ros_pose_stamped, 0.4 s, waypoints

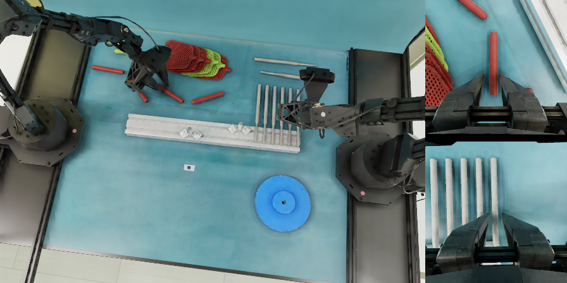R 130 -253 35, 40 -3 -92, -2 -100 2, 19. L 180 158 17, -27 -50 -83, -89 46 1, 20. Camera -239 -27 897, 29 2 -96, 11 -99 1
right_pose: {position: {x: 0.1301, y: -0.2533, z: 0.0354}, orientation: {x: 0.979, y: -0.006, z: 0.204, w: 0.012}}
right_gripper: {position: 0.0191}
left_pose: {position: {x: 0.1797, y: 0.1580, z: 0.0175}, orientation: {x: 0.499, y: -0.815, z: 0.150, w: 0.255}}
left_gripper: {position: 0.0201}

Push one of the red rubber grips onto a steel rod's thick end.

right_pose: {position: {x: 0.1299, y: -0.2534, z: 0.0352}, orientation: {x: 0.979, y: -0.006, z: 0.203, w: 0.012}}
right_gripper: {position: 0.0178}
left_pose: {position: {x: 0.1771, y: 0.1575, z: 0.0132}, orientation: {x: 0.499, y: -0.815, z: 0.145, w: 0.257}}
left_gripper: {position: 0.0196}
